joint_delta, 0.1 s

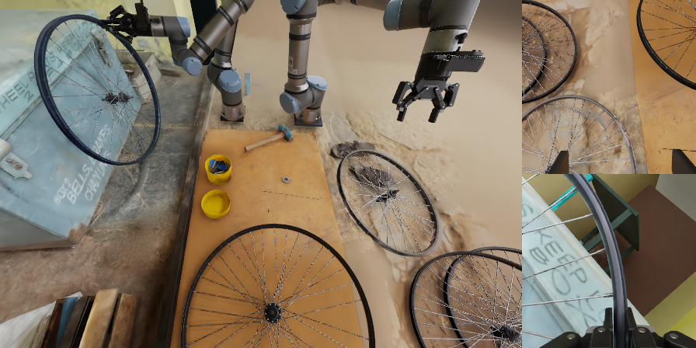R joints -143 -72 -144 43 78 -52, 106 -685 491, 41 -90 13, -63 -17 76, 13. L joints -50 -82 -93 -72 73 37, 534 405 447, 47 2 -88, 1 -100 -1, 88. Camera 1025 -19 831, -58 -1 -81, -6 100 3

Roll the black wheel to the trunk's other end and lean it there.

R659538542396359411487
